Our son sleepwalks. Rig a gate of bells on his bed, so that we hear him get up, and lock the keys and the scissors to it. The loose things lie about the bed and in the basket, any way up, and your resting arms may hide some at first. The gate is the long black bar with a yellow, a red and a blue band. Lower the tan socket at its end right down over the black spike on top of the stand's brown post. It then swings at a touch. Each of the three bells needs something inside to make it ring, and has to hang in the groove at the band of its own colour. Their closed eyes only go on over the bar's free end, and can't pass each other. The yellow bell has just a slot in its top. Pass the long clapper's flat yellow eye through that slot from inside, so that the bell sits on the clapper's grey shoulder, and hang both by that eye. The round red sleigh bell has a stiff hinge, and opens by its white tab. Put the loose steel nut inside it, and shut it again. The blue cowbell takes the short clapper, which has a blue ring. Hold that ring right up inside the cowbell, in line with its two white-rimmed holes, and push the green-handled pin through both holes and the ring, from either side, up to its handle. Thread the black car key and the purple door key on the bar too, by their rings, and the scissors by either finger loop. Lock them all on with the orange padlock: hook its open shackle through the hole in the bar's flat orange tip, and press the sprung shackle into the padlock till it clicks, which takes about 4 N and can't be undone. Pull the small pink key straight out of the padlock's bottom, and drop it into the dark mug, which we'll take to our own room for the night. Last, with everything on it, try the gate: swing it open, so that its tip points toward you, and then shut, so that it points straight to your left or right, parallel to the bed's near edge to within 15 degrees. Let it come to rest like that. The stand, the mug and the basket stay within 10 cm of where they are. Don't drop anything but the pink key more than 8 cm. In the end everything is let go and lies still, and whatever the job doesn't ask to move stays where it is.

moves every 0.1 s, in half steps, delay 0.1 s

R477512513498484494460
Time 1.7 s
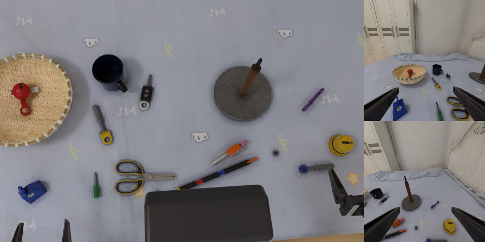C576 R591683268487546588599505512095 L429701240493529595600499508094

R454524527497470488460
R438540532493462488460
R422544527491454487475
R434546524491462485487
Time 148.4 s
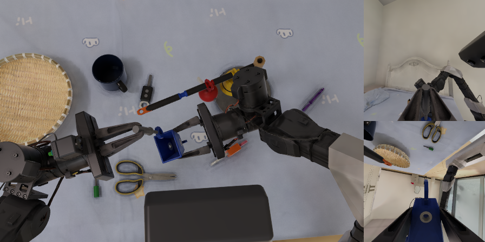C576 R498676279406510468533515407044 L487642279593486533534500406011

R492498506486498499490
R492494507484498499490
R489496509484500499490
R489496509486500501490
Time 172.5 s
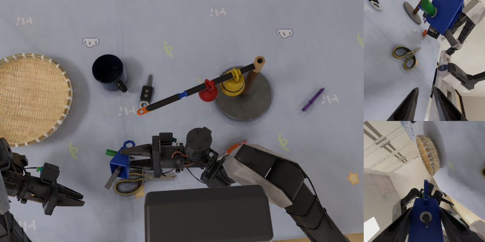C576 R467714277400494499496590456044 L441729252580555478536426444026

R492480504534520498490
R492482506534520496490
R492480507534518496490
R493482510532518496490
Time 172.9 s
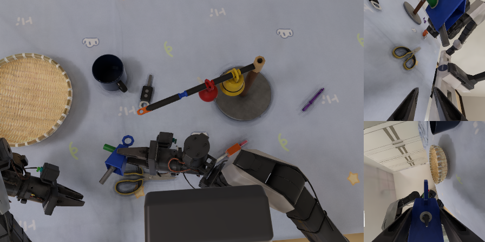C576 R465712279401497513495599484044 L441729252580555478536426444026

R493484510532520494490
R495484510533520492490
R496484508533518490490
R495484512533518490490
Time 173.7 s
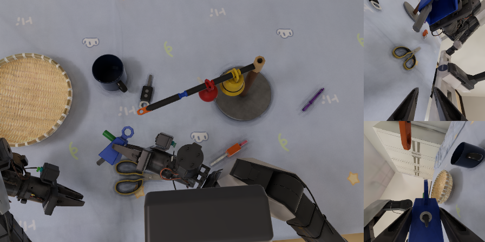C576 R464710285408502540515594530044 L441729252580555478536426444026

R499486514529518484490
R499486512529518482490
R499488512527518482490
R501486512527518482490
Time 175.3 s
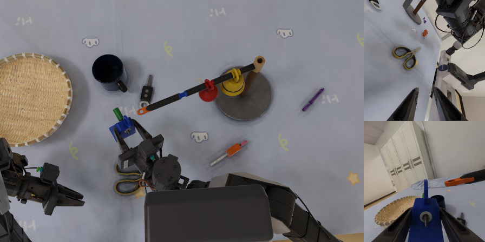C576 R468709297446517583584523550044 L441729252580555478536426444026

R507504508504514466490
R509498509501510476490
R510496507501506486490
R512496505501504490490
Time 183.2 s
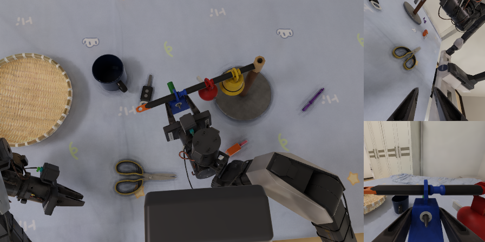C576 R500709313466528590593496537044 L441729252580555478536426444026

R513504509
R516504507
R510504505
R506502502
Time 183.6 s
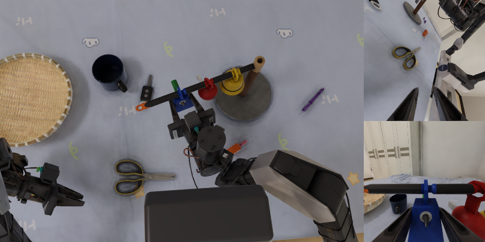C576 R503710315466528590593496537044 L441729252580555478536426444026

hold
hold
hold
hold
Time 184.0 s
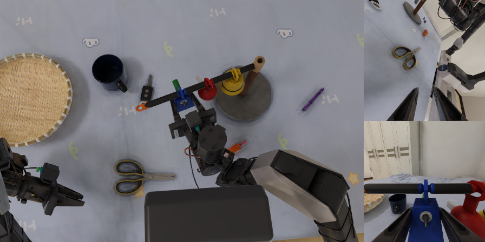C576 R503710315466528590593497537044 L441729252580555478536426444026

hold
hold
hold
hold
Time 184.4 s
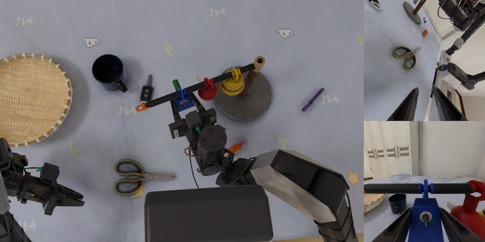C576 R503710315466528590593497537044 L441729252580555478536426444026

hold
hold
hold
hold
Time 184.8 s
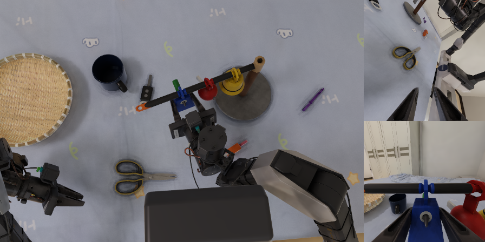C576 R503710315466528590593497537044 L441729252580555478536426444026

hold
hold
hold
hold
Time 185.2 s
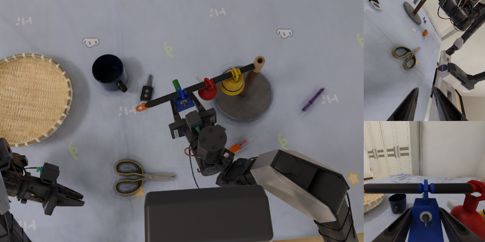C576 R503710315466528590593497537044 L441729252580555478536426444026

hold
hold
hold
hold
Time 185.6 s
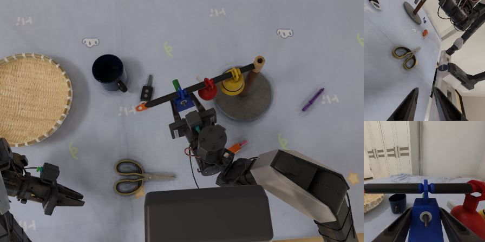C576 R503710315466528590593497537044 L441729252580555478536426444026

hold
hold
hold
hold
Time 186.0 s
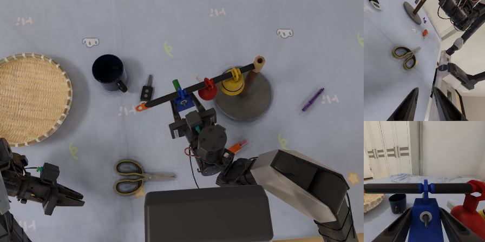C576 R503710315466528590593497537044 L441729252580555478536426444026

hold
hold
hold
hold
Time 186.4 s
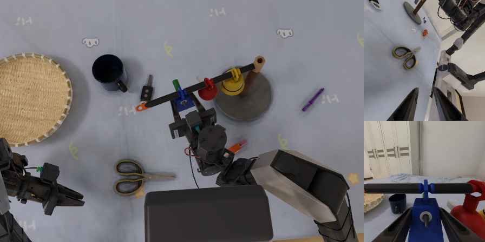C576 R503710315466528590593497537044 L441729252580555478536426444026

hold
hold
hold
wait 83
R500500500500500500514
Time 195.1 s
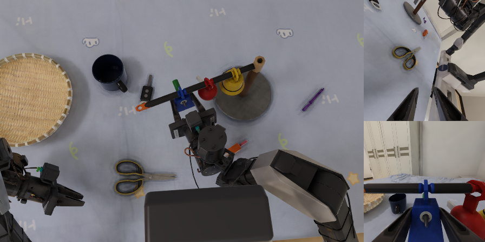C576 R503710315466528590593497537044 L441729252580555478536426444026

R500500500500500500514
R500500500500500500513
hold
hold
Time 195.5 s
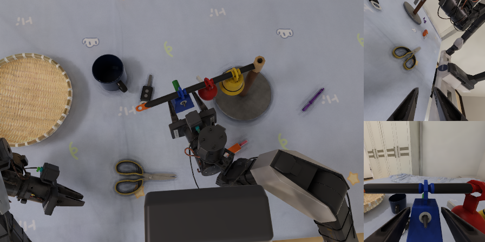C576 R503710315466528590593497537057 L441729252580555478536426444026

hold
hold
R507494478
R515488457
R519482443
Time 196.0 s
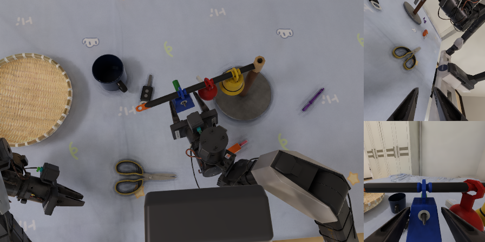C576 R505710312467528590593496536057 L441729252580555478536426444026

R518478441
R522484465499490488500
R525490489495478478500
R534492502494474474500
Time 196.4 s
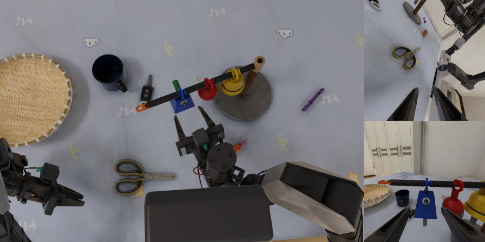C576 R507708304461533586589490544057 L441729252580555478536426444026

R542490505494476474500
R544494497494476474500
R547496493493476476500
R551500491491474475500
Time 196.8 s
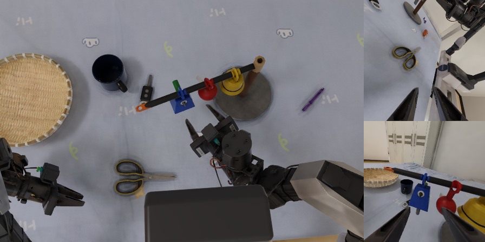C576 R514709303453545576576476561057 L441729252580555478536426444026

R553500493489474475500
R556502497492476473500
R556500499494478474500
R558502504494478474500
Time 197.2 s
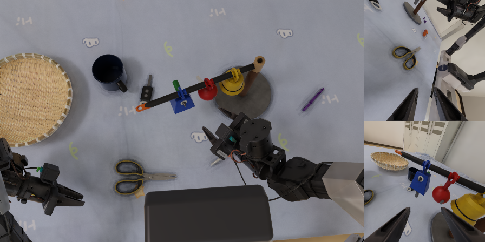C576 R523711301450559564559469575057 L441729252580555478536426444026

R558504508492478473500
R561506512494478472500
R563508514496478472500
R567512518494478472500
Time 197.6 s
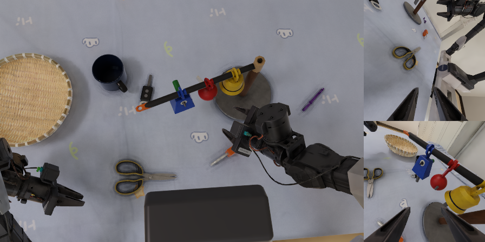C576 R536714301454573550534463586057 L441729252580555478536426444026

R569514520494478472500
R573516522496476472500
R573522522496476474500
R547516517495488484500
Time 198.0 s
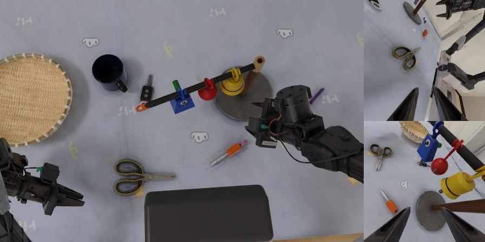C576 R547716304459581541512460591057 L441729252580555478536426444026

R547520515495488484500
R555524515495478480500
R551522517495486484500
R549524519493486486500
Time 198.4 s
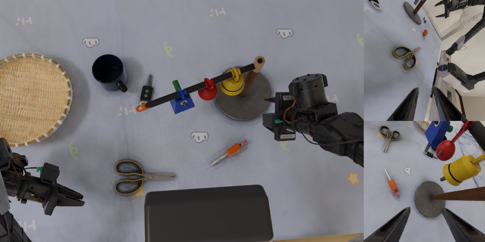C576 R559719308466587535495461592057 L441729252580555478536426444026

R557526519493478482500
R555526519495484484500
R553528521493484486500
R559530526493480484500
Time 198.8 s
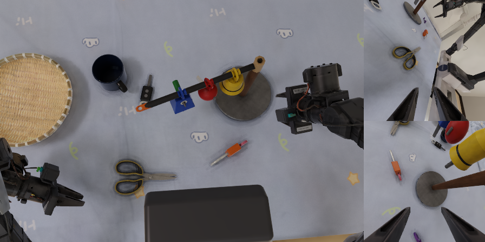C576 R568722311471592528476465591057 L441729252580555478536426444026

R556528527493484484500
R554532527491484485500
R558534532491480483500
R556534531493484486500
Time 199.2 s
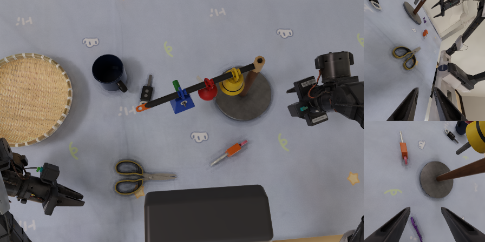C576 R579726317478595521460471587057 L441729252580555478536426444026

R554540531491484483500
R558542532489480481500
R550540531489482485500
R550546527487482485500
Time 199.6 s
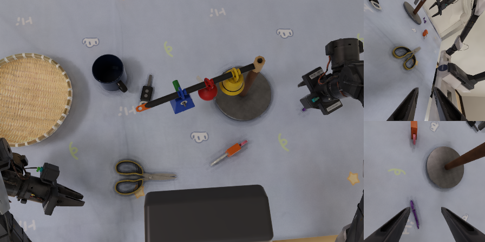C576 R590731323486598515446480582057 L441729252580555478536426444026

R547546525487482485500
R545546523487484487500
R527536514490490493500
R524532507492492494500
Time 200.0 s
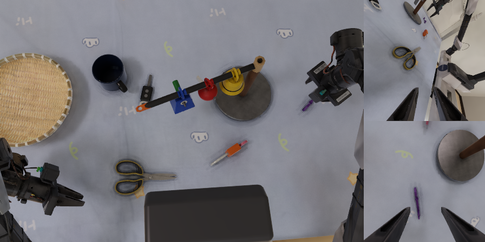C576 R597736327492599508436489576057 L441729252580555478536426444026

R522526503492492494500
R522524505492492494500
R520524503492492496500
R516522501494494496500
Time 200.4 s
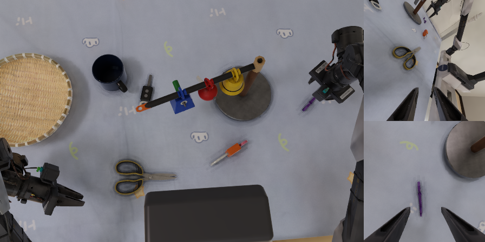C576 R600739328496600504431494572057 L441729252580555478536426444026

R516520501494496496500
R514518501494494496500
R514518503494494496500
R512518501494496498500
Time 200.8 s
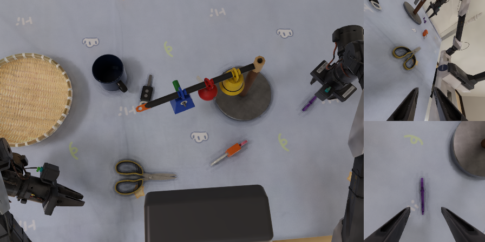C576 R603742329499600501428498569057 L441729252580555478536426444026

R508514498
R504510498
R500506498
R500506498
